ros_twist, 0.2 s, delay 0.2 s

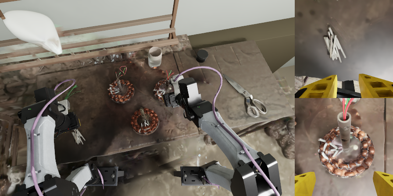R 354 -115 140, 63 25 -74, 36 -93 -1, 69. L 198 330 147, 8 2 -100, 36 -93 1, 25. Camera 19 3 867, 39 0 -92, 0 -100 -1

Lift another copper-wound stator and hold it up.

right_twist: {linear: {x: 0.000, y: -0.002, z: 0.003}, angular: {x: 0.00, y: 0.00, z: 0.00}}
right_gripper: {position: 0.070}
left_twist: {linear: {x: 0.000, y: 0.000, z: 0.000}, angular: {x: 0.00, y: 0.00, z: 0.00}}
left_gripper: {position: 0.026}
